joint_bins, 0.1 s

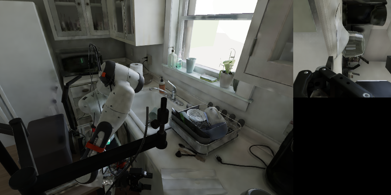R joints -53 41 -51 -143 124 70 -67, 100 -525 43, 84 -55 -5, 3 -4 100, 89. Camera -110 -852 699, 42 77 -48, 88 -48 0

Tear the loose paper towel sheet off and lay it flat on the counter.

131 123 124 127 125 131 130 255
